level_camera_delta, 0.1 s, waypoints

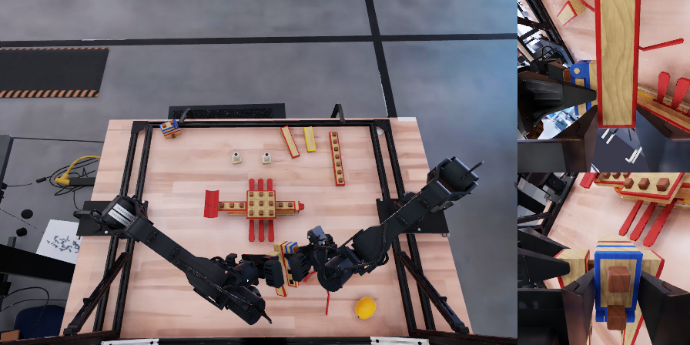R 91 871 152, -74 64 22, 65 58 49, 31. L 32 856 139, 65 58 49, -74 64 22, 31. Camera 1024, 0 91 42, 100 0 0

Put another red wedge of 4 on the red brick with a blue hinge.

R500499500500499500469 L502502502500500500469
